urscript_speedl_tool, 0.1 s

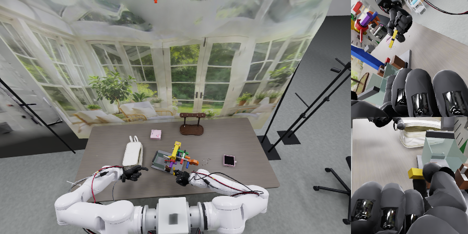R -20 1155 444, -73 -3 69, 35 -88 32, 7, tips -9 -142 202, -1 -148 191, -10 -118 108, 4 -116 106, 15 -113 97. L -240 1108 428, 92 -38 6, 37 92 15, 73, tips -47 115 200, -28 198 196, -8 128 111, 4 125 96, 20 119 86. Camera 1268, -1 76 65, 100 1 0

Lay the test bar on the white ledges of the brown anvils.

speedl(in_tool([-0.113, -0.006, 0.014, 0.02, -0.30, -0.67]), a=5) # right
rq_move(255) # right
set_thumb([0.000, 0.000, 0.000]) # right
set_index([0.000, 0.000, 0.000]) # right
set_middle([0.000, 0.000, 0.000]) # right
set_ring([0.000, 0.000, 0.000]) # right
set_little([0.000, 0.000, 0.000]) # right
speedl(in_tool([-0.029, 0.000, 0.038, -0.37, 0.05, 0.56]), a=5) # left
rq_move(49) # left
set_thumb([0.000, 0.000, 0.000]) # left
set_index([0.000, 0.000, 0.000]) # left
set_middle([0.000, 0.000, 0.000]) # left
set_ring([0.000, 0.000, 0.000]) # left
set_little([0.000, 0.000, 0.000]) # left
